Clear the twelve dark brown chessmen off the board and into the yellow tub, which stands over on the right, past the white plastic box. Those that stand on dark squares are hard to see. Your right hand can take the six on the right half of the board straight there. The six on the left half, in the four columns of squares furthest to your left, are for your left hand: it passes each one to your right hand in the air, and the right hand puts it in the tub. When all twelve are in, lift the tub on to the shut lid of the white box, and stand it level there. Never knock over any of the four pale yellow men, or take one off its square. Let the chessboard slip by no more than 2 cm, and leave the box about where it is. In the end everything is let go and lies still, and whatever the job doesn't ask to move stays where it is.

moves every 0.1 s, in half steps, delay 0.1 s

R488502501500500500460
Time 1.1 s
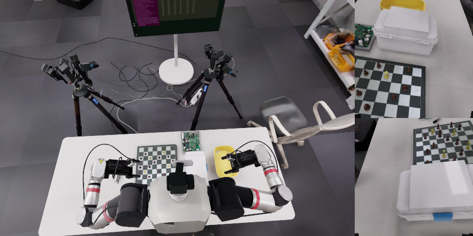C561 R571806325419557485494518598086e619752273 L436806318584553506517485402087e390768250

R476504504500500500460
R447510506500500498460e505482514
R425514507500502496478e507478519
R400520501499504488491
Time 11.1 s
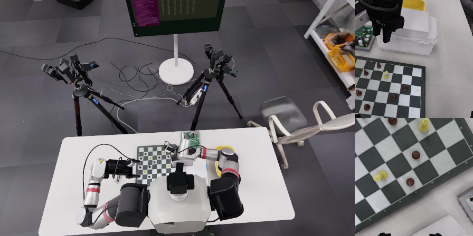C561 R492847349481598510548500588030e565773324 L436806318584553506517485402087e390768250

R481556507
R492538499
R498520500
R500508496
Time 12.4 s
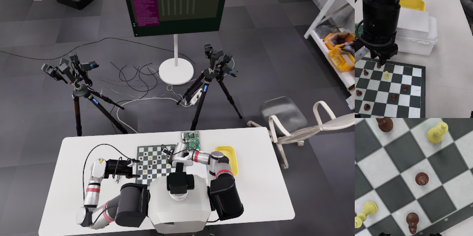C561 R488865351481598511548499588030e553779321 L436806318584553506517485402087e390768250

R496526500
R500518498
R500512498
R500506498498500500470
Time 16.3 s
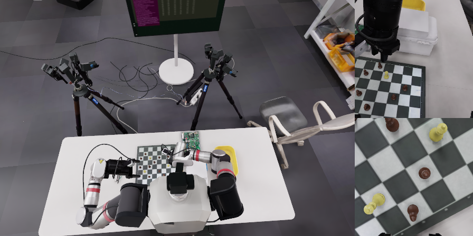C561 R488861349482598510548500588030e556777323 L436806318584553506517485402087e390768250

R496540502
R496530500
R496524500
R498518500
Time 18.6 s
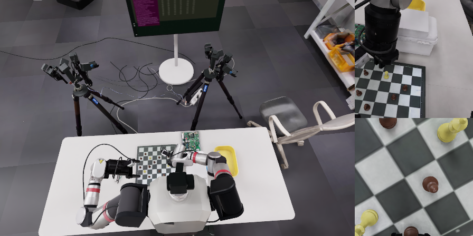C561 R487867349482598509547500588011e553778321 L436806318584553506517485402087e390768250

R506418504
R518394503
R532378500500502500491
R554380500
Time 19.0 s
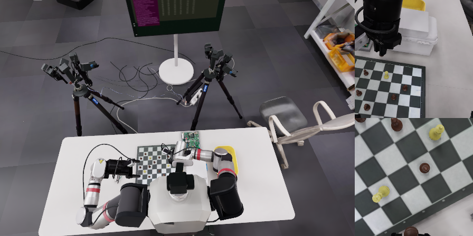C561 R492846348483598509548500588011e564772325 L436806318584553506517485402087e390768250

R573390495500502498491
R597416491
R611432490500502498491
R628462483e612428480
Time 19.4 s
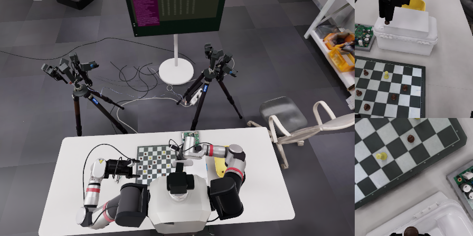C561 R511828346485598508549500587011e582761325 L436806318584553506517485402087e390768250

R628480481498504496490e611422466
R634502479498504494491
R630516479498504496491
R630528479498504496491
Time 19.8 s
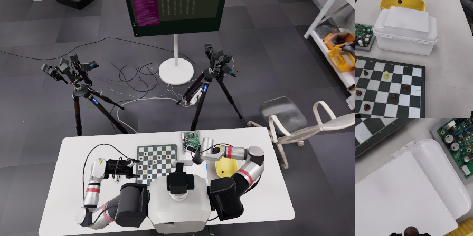C561 R538828341487599508551500586011e603748316 L436806318584553506517485402087e390768250

R626536481498504496491
R626548479498504496491
R624556479496504496491
R620564478496504496491
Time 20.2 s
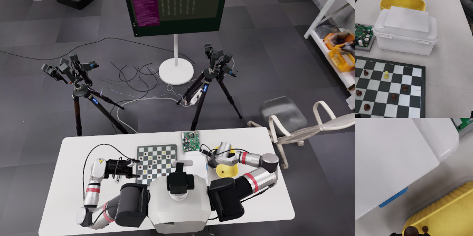C561 R564837338489599507552500585011e614741304 L436806318584553506517485402087e390768250

R616570480498504496491e517504459
R606578479496504496491e510522467
R595582483498506496491
R575580487
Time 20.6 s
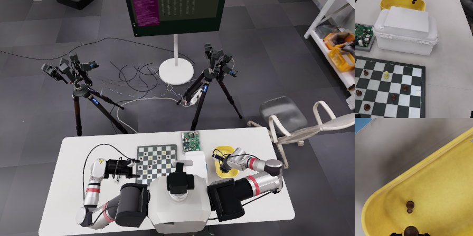C561 R586854334492599506554499584011e617743298 L436806318584553506517485402087e390768250

R561578486
R537566493
R522556496
R508538499
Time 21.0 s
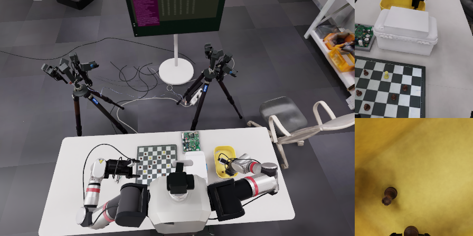C561 R596868332492600506554499584011e615751297 L436806318584553506517485402087e390768250

R502524498
R500512502498502500521
R500504502498502500521
R498498504500500500515
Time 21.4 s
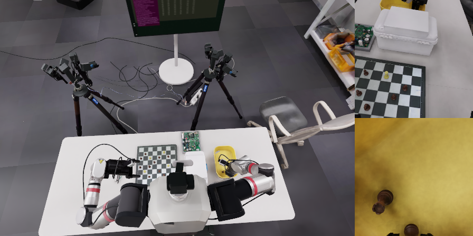C561 R596872332493600505555500583029e613754297 L436806318584553506517485402087e390768250

R498498504
R498498504
R500498504
hold
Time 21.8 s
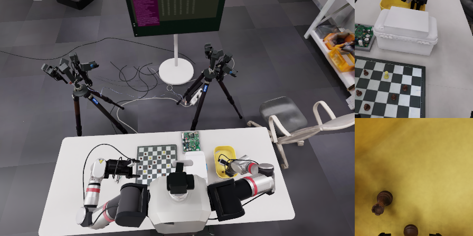C561 R596871332493600505555500583030e613754297 L436806318584553506517485402087e390768250

hold
R498484502
R498470502
R488440505
R475414508504498502500
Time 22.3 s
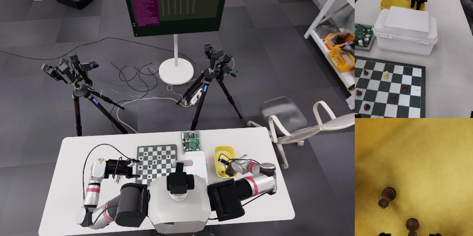C561 R595865331493600504556501583030e615748297 L436806318584553506517485402087e390768250

R443398516506496504500
R419394518506496506500
R394406525507496509500
R386420526505496508500
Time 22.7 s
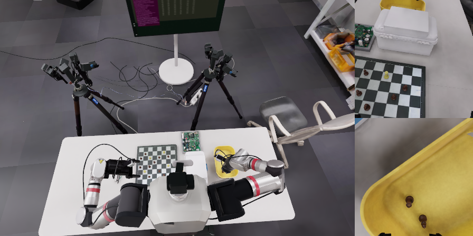C561 R579844334489599507555500584030e617739298 L436806318584553506517485402087e390768250

R372436527505494510500
R366446531507494511500e478550529
R362460530507494511500e465574536
R360470530507496511500
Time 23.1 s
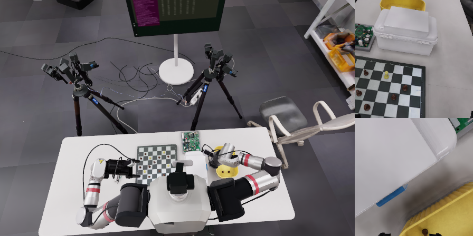C561 R552833340482598510552501585030e612745305 L436806318584553506517485402087e390768250

R356480530507496511500
R355488532507496509500
R358504530505496508500
R358514530505496510500
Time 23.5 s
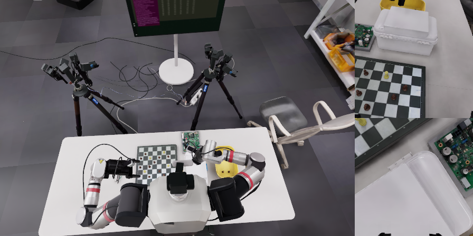C561 R522831346476596514550500587030e596761315 L436806318584553506517485402087e390768250

R364530529503496508500
R368542529504496506500
R380560530504498506500
R390572528504498506500
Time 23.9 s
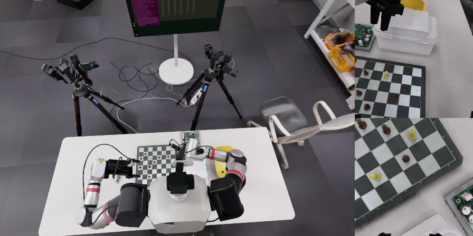C561 R494840353470594517548500588030e574772322 L436806318584553506517485402087e390768250

R422576521
R445570516e427530485
R471552512e451522485
R484532503
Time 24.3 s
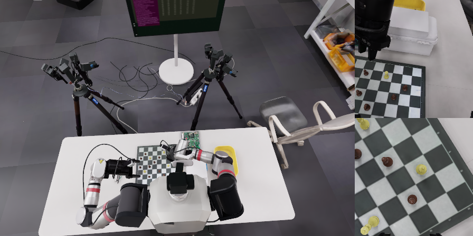C561 R481854357469593517547500588030e558778321 L436806318584553506517485402087e390768250

R496516504
R498506500
hold
hold
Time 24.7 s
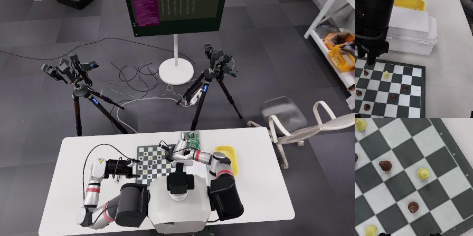C561 R481856357469593517548500588030e555779320 L436806318584553506517485402087e390768250

hold
R498508500
R496514502
R492528503
R488538505
R488538505
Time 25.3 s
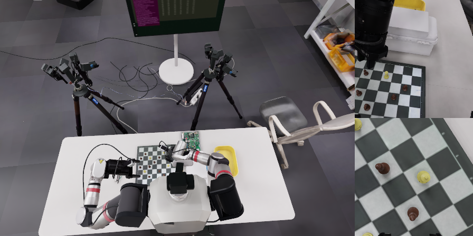C561 R479862358469593517548500588030e552780319 L436806318584553506517485402087e390768250

R488534505
R490528505
R492520503
R494512504
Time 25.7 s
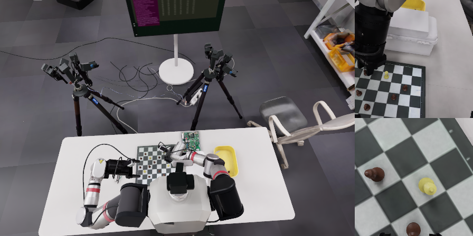C561 R477868359469593517548500588030e546780318 L436806318584553506517485402087e390768250

R496508502
R496504502500500500470
R498500502500500500470
R498498502500500502485e501492510
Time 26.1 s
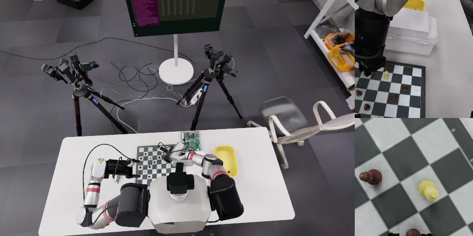C561 R477869359469594517548500588012e544780318 L436806318584553506517485402087e390768250

R498498500500500502489e503492510
R502498502502498498489
R498498502502500500489
hold
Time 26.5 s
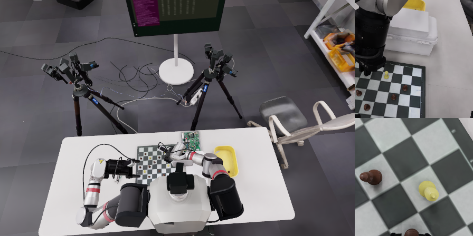C561 R477869360469593518548499588012e544780319 L436806318584553506517485402087e390768250

hold
hold
hold
hold
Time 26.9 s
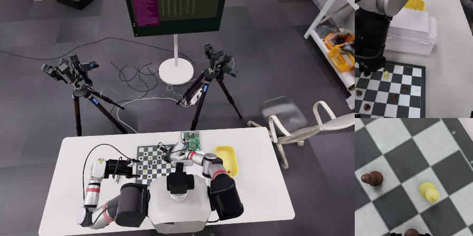C561 R477869359468593518548500588012e544780319 L436806318584553506517485402087e390768250

hold
R502488500
R502474500
R508444501
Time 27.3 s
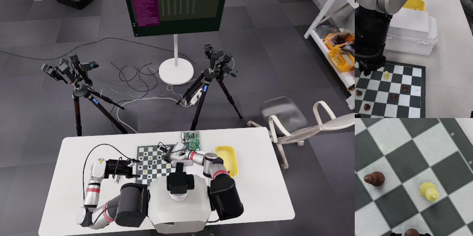C561 R477866359468593517548500588012e548778320 L436806318584553506517485402087e390768250

R512420501
R532398500500500498490
R548384495
R571388493498502496490
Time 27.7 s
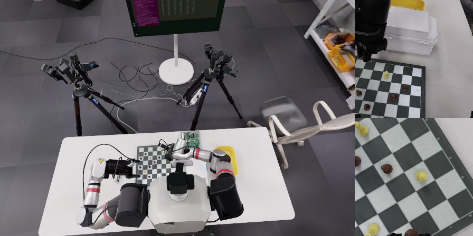C561 R483846358470594517548500588012e561773324 L436806318584553506517485402087e390768250

R587400490
R603418489498502496490
R616434482496504494490
R624454481496504494490
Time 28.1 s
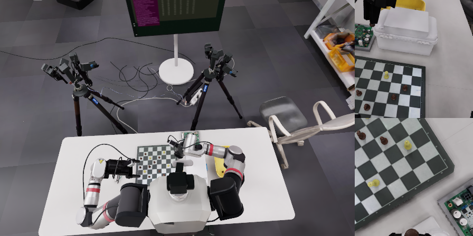C561 R505828355474595515550500587012e582764324 L436806318584553506517485402087e390768250

R630468481498504494490
R634484479498504494490
R634496477496504496490
R634512477496504494490
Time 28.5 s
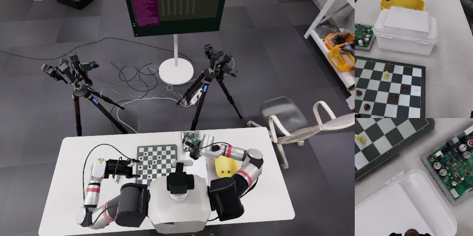C561 R532824350477596514551500586012e602753315 L436806318584553506517485402087e390768250

R634524477496504494490
R628540477496504494490
R626554479496506494490
R618572478494504494490
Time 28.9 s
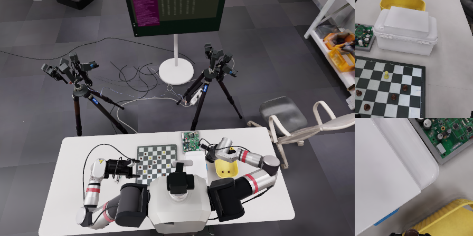C561 R558831346481597513553499585012e614744303 L436806318584553506517485402087e390768250

R612586478494504494490
R592600480496504494490e502540470
R577608481496504494490e494562475
R547604487
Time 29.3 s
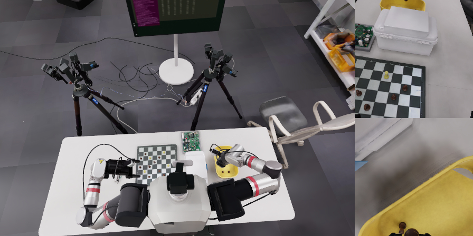C561 R578851343485598511554499584012e615747297 L436806318584553506517485402087e390768250

R533596490
R517578491
R511562493
R502542496
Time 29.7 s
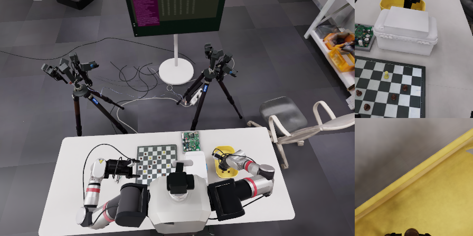C561 R583868342486598510555499584012e612758296 L436806318584553506517485402087e390768250

R500528500
R500514502500500500520
R500506500500500500520
R500502500500500500514
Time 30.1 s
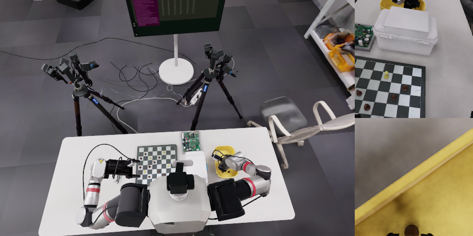C561 R583871342486598510555499583029e610762296 L436806318584553506517485402087e390768250

hold
hold
hold
R500488500
R498474500
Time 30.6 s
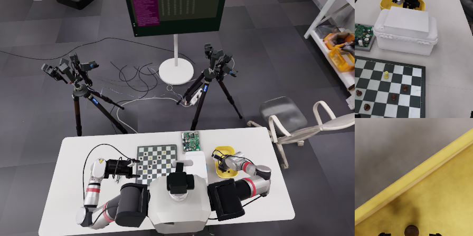C561 R583871342485598510555500583030e611760296 L436806318584553506517485402087e390768250

R490442497
R478416494
R451400489502496500500
R427396481
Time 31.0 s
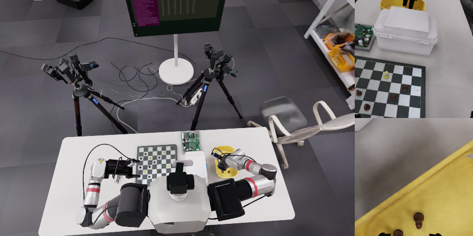C561 R577855340485598510555500583030e614752296 L436806318584553506517485402087e390768250

R405406477502496504500
R393416478504494504500
R381432476504494502500e483536511
R373444475504496504500e469566518
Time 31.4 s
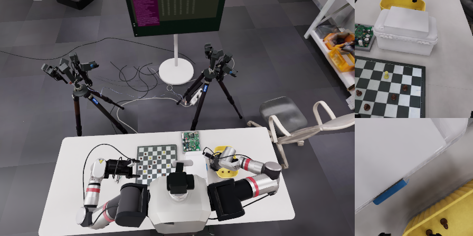C561 R555837334484598510553500585030e613751298 L436806318584553506517485402087e390768250

R366456473504496506500
R363464474504494504500
R362478472502494504500
R360486472504496504500
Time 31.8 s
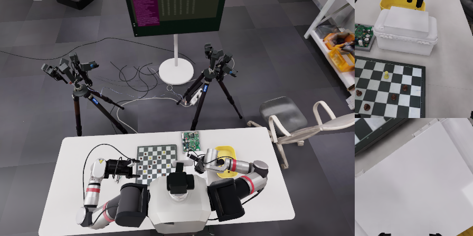C561 R527830328481598511551500586030e600766306 L436806318584553506517485402087e390768250

R360500472502496504500e382558560
R361512474502494504500e377534566
R369528479504494502500
R369540479
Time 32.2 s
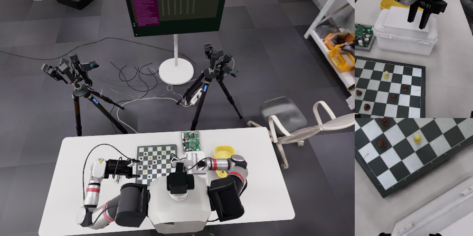C561 R498833323478597512549500587030e575777315 L436806318584553506517485402087e390768250

R383562484
R396578491502498502500e401512505
R430578497e431502505
R456572505
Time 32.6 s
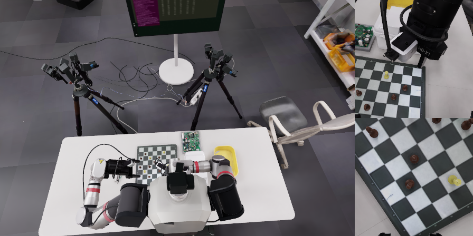C561 R476848320477596512548500588030e556782316 L436806318584553506517485402087e390768250

R477554506
R490534501
R498516502
R498504500e497494508
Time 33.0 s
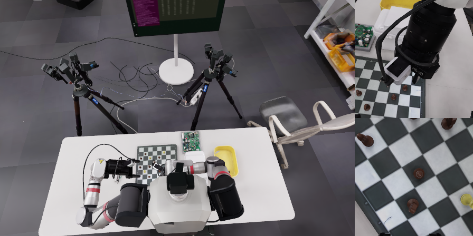C561 R473856321477597513548500588030e550783315 L436806318584553506517485402087e390768250

R500502500e497494508
hold
hold
hold
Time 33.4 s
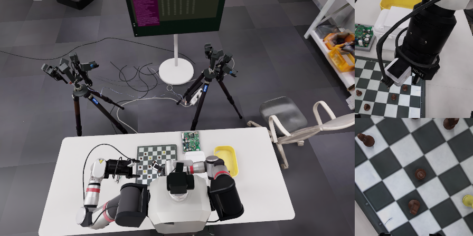C561 R473856321477597513548500588030e550783316 L436806318584553506517485402087e390768250

hold
R500508502
R498514502
R494528500
R490540501
R492540501
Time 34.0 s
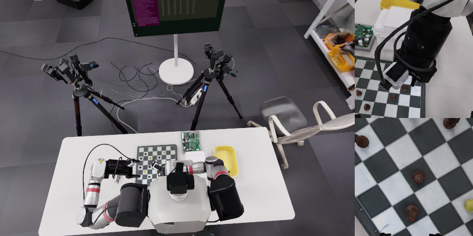C561 R472861322477597513548500588030e548784314 L436806318584553506517485402087e390768250

R492536501
R492530501
R494524500
R496516500
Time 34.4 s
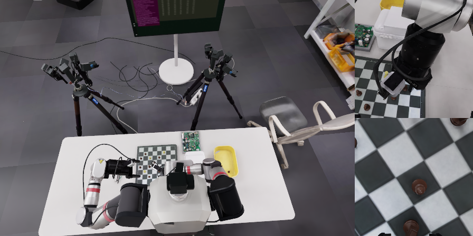C561 R470868323477597513548500587030e545784313 L436806318584553506517485402087e390768250

R496510498e492494505
R496504498500498500470e493492508
R498500500500498500470
R498500500500500500485
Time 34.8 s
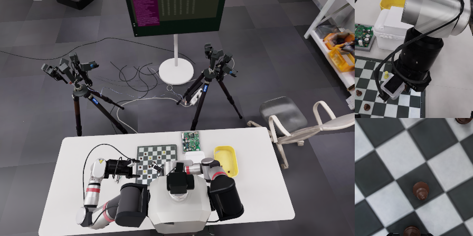C561 R470869323477597513548500588012e544784313 L436806318584553506517485402087e390768250

R498500500500500500489
R498500500500500500489
R498500500500500500489
R500486500
R500474498
R506444502
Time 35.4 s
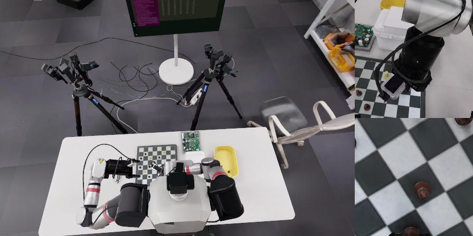C561 R470867322478597513548500588012e545783315 L436806318584553506517485402087e390768250

R514418505
R533398510
R551386510498500498490
R575392515498502496490
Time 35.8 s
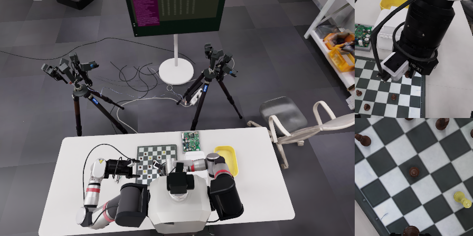C561 R478847323479597511548500588012e555777321 L436806318584553506517485402087e390768250

R587402518
R607422520498504498490e598430537
R613434518498504496490e604418529
R623450521
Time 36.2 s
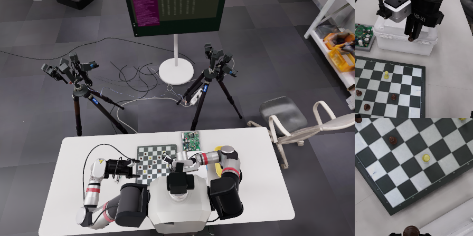C561 R500830326482598510550500587012e575765326 L436806318584553506517485402087e390768250

R625460521498502496490
R631474519496504496490
R633482519498504496490
R635496518498504494490e599418439
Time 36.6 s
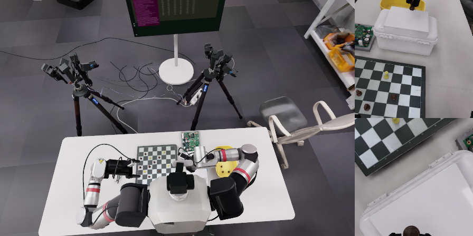C561 R527824331485598509551500586012e598749320 L436806318584553506517485402087e390768250

R633506517498504496490
R633520515496504496490
R635528516496506494490
R631542515496506494490
